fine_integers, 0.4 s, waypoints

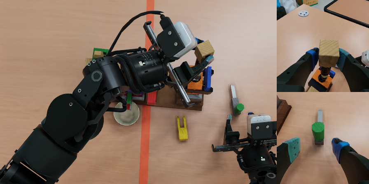R 253 -224 36, 87 14 -48, 14 -99 -3, 43. L 314 -104 269, 41 -85 -32, -90 -44 3, 23. Camera 44 4 914, 29 1 -96, 3 -100 0
25275,-22413,3569,-26196,-1659,-15468,4330,31411,-10427,26950,18313,-11058,12804,2348

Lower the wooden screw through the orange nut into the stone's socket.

26450,-22515,2715,-26478,-1643,-15361,4474,31728,-10671,26185,18305,-11144,12933,0
